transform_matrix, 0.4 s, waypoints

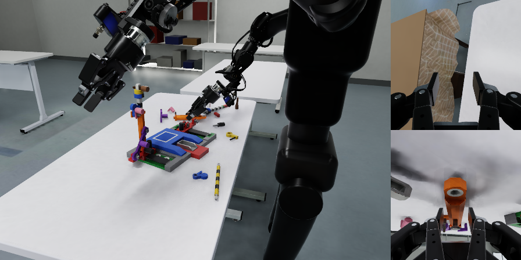R 498 -190 18, 63 30 -71, -44 90 0, 41. L 458 466 282, 38 61 -70, 21 -79 -58, 47. Camera 28 912 470, 34 -85 -40, -93 -37 0
right matrix: -0.639 -0.437 0.634 0.498 -0.312 0.900 0.305 -0.190 -0.703 -0.003 -0.711 0.018; gripper: 0.041
left matrix: 0.902 0.210 0.376 0.458 -0.071 -0.788 0.612 0.466 0.425 -0.579 -0.696 0.282; gripper: 0.047

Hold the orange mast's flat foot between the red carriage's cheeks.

right matrix: -0.639 -0.436 0.634 0.498 -0.311 0.900 0.305 -0.190 -0.704 -0.003 -0.710 0.018; gripper: 0.000
left matrix: 0.902 0.211 0.376 0.458 -0.072 -0.787 0.613 0.466 0.425 -0.580 -0.695 0.282; gripper: 0.048
